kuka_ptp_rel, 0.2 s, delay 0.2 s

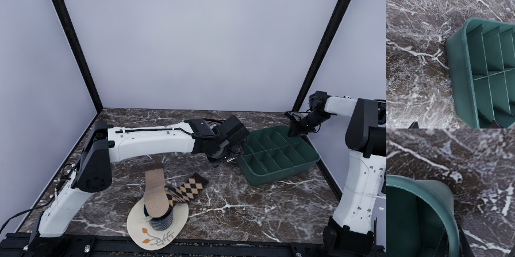R joints -9 123 98 -47 -16 -26, 483 -447 59, 34 22 -92, 30 -95 -11, 5. L joints -70 133 122 -44 -23 -79, 279 -119 140, 55 -36 -75, 16 -84 52, 66. Camera -171 -2 642, 76 2 -65, 3 -100 1

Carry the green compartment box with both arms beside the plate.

R: PTP_REL {A1 0.46, A2 -0.96, A3 -1.46, A4 0.58, A5 0.47, A6 1.62}
R: GRIP(0.0)
L: GRIP(66.1)
